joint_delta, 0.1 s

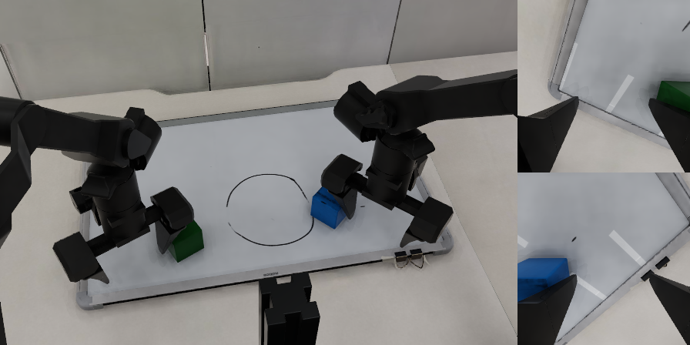R joints 21 109 68 -50 0 68, 299 -183 30, -3 0 -100, -73 -68 2, 86. L joints -21 113 65 -44 0 -48, 297 188 29, -4 2 -100, 45 -89 -4, 86. Camera -163 79 709, 66 -11 -74, -16 -99 0

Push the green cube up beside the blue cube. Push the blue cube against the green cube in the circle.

R495520529492502441500 L487524536485500495500
